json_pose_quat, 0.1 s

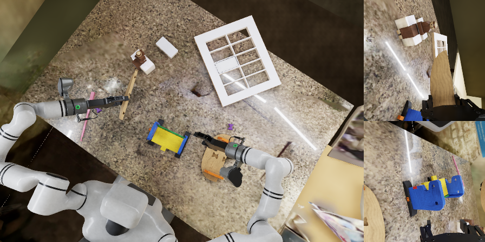R 366 -106 178, -7 72 -69, 15 69 71, 61. L 350 234 192, 59 -62 -51, 34 -38 86, 49. Camera 292 -54 1163, 10 5 -99, 48 -88 1
{"right": {"position": [0.366, -0.106, 0.178], "rotation": [0.061, -0.058, -0.917, -0.391], "gripper": 0.061}, "left": {"position": [0.350, 0.234, 0.192], "rotation": [0.459, 0.809, 0.318, 0.185], "gripper": 0.049}}

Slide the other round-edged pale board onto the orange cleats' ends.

{"right": {"position": [0.366, -0.099, 0.188], "rotation": [0.066, -0.067, -0.902, -0.422], "gripper": 0.062}, "left": {"position": [0.348, 0.197, 0.199], "rotation": [0.509, 0.782, 0.317, 0.168], "gripper": 0.007}}
